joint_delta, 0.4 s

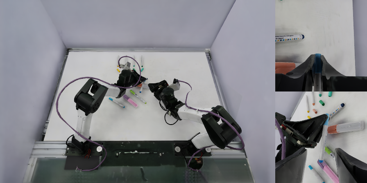R joints 34 84 29 34 17 67, 345 -89 119, 91 27 -32, -14 -53 -84, 46. L joints -32 122 64 37 8 -59, 445 -31 66, 71 -61 -35, -7 -56 83, 11. Camera -164 13 954, 50 -1 -87, 0 -100 1

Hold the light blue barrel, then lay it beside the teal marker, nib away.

R526550519545542524501 L508484495551485478489
